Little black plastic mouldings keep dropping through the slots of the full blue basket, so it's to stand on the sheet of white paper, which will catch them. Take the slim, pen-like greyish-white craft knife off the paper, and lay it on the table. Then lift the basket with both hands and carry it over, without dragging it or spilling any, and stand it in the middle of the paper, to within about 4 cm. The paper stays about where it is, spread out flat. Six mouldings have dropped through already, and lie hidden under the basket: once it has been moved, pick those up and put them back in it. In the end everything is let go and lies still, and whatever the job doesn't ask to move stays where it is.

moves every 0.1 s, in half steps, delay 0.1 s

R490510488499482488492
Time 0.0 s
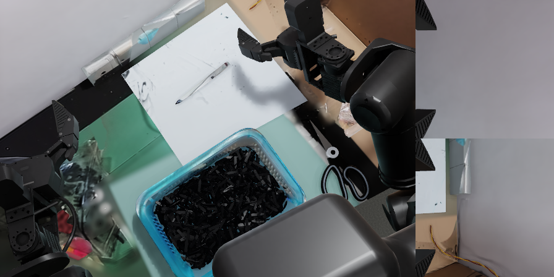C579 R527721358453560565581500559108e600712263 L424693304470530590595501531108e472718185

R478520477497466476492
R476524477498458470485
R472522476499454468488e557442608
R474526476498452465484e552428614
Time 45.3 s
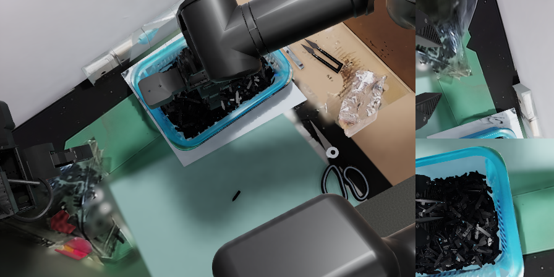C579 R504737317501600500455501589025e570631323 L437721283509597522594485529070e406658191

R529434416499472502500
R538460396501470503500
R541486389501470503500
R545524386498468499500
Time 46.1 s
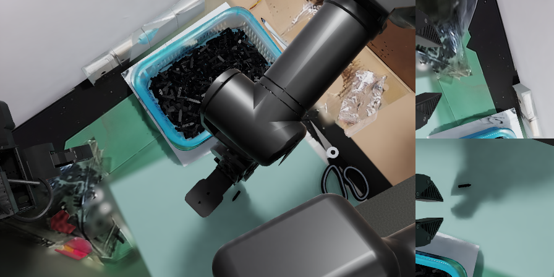C579 R517741278498600500423499564025e565633322 L437721283509597522594485529070e406658191

R530548441497482496500
R513524471501490498500
R509510487
R501502498
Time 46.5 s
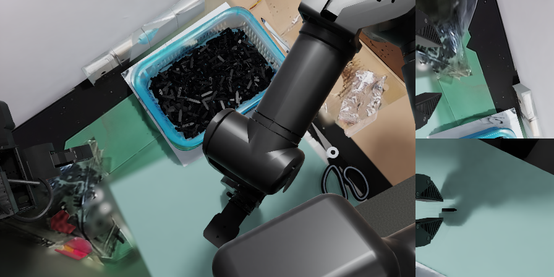C579 R521747270500600500418500558025e560639321 L437721283509597522594485529070e406658191

hold
hold
R495512493
R488524485
R491528486
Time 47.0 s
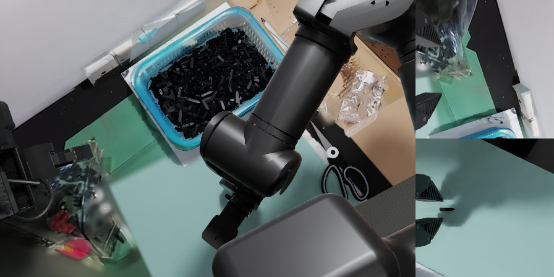C579 R520749269500600500418500558025e558640320 L437721283509597522594485529070e406658191

R496526491
R499518497
R499512497
R501506498499502502475
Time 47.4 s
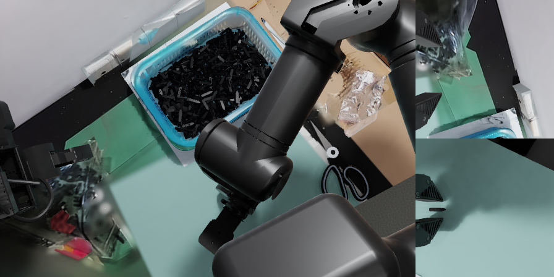C579 R519753268500600500418500558025e556643319 L437721283509597522594485529070e406658191

R501502498499500502475
R504502497498500499483
R498498504
hold
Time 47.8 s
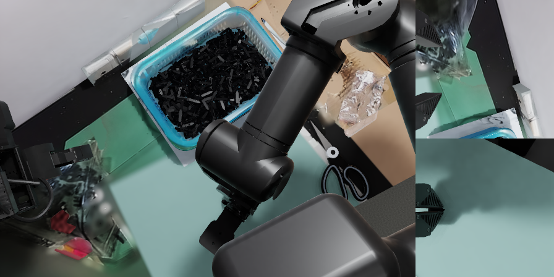C579 R519753268500600499418501558005e556644319 L437721283509597522594485529070e406658191

hold
hold
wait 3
R497482519500504500496
R496464538500510500496
